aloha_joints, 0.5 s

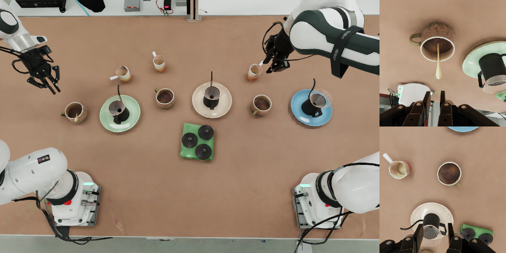R joints 32 -13 -5 -129 10 118 102, 422 -271 315, -4 17 -98, -98 -19 0, 40. L joints 26 13 -10 -115 -8 86 -12, 382 598 196, -58 -36 -73, 51 -86 2, 19. Camera -92 12 1041, 35 1 -94, 1 -100 -1
[0.460, 0.235, -0.178, -2.004, -0.136, 1.509, -0.209, 0.21, 0.554, -0.233, -0.091, -2.250, 0.182, 2.064, 1.772, 0.45]

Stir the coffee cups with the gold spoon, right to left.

[0.457, 0.237, -0.176, -1.987, -0.131, 1.488, -0.224, 0.21, 0.554, -0.233, -0.091, -2.250, 0.182, 2.064, 1.772, 0.45]
